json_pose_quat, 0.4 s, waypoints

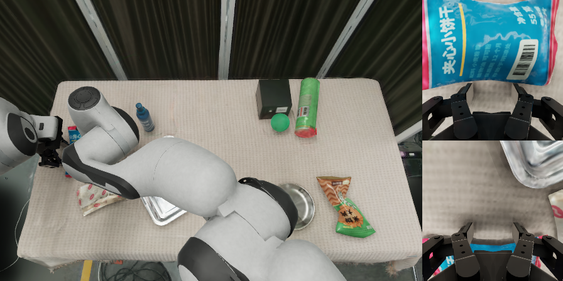R 505 374 17, -3 19 -98, -99 -14 0, 55. L 489 513 17, 1 -12 -99, -99 -17 1, 55. Camera 205 12 871, 39 3 -92, 6 -100 0
{"right": {"position": [0.505, 0.374, 0.017], "rotation": [0.062, -0.751, 0.653, 0.072], "gripper": 0.055}, "left": {"position": [0.489, 0.513, 0.017], "rotation": [0.042, 0.763, -0.644, 0.044], "gripper": 0.055}}

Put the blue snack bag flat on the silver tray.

{"right": {"position": [0.504, 0.382, 0.016], "rotation": [0.064, -0.751, 0.654, 0.071]}, "left": {"position": [0.485, 0.504, 0.012], "rotation": [0.036, 0.753, -0.656, 0.038]}}
